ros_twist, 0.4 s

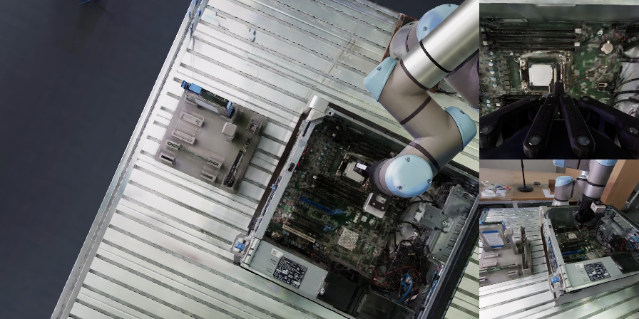R 339 1 105, 0 0 -100, 2 100 0, 0. Camera 481 -278 1494, -4 -2 -100, -40 92 0

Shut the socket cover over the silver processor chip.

twist: {linear: {x: -0.001, y: -0.035, z: -0.023}, angular: {x: 0.00, y: 0.00, z: 0.00}}
gripper: {position: 0.000}
